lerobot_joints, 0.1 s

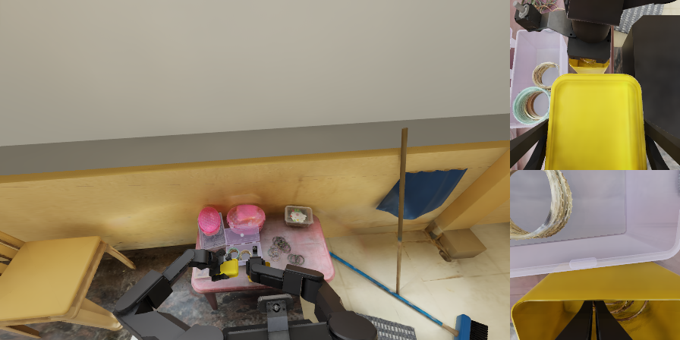R joints -39 0 78 -73 -56 -71 64, 396 42 36, 13 0 -99, -3 -100 0, 3. L joints 49 -52 -70 90 50 -51 -35, 373 186 168, 1 -58 -81, -100 -2 1, 89. Camera -49 53 1280, 70 -4 -71, -7 -100 -2
{"right_j1.pos": -39.2, "right_j2.pos": 0.1, "right_j3.pos": 77.7, "right_j4.pos": -72.8, "right_j5.pos": -55.6, "right_j6.pos": -70.7, "right_j7.pos": 64.1, "right_grip.pos": 3, "left_j1.pos": 49.1, "left_j2.pos": -52.1, "left_j3.pos": -69.6, "left_j4.pos": 90.2, "left_j5.pos": 49.8, "left_j6.pos": -51.3, "left_j7.pos": -34.6, "left_grip.pos": 89}

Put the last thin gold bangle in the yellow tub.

{"right_j1.pos": -38.4, "right_j2.pos": 0.1, "right_j3.pos": 77.9, "right_j4.pos": -72.5, "right_j5.pos": -55.9, "right_j6.pos": -71.0, "right_j7.pos": 64.3, "right_grip.pos": 0, "left_j1.pos": 49.1, "left_j2.pos": -52.1, "left_j3.pos": -69.6, "left_j4.pos": 90.2, "left_j5.pos": 49.8, "left_j6.pos": -51.3, "left_j7.pos": -34.6, "left_grip.pos": 48}
